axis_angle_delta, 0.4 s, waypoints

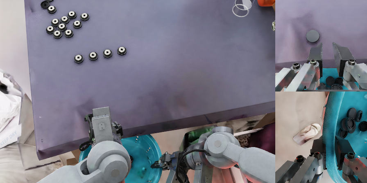R 339 -84 -82, 15 56 -81, 31 75 58, 14. L 472 47 71, 64 -2 -77, -1 -100 1, 19. Camera 104 22 1025, 42 -9 -90, -20 -98 0

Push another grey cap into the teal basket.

right position: 0.0 0.0 0.0; rotation: 0.85 -0.53 0.03 0.1; gripper: 0.0
left position: 7.7 3.7 -4.2; rotation: 0.08 0.04 1.00 8.3; gripper: 1.9
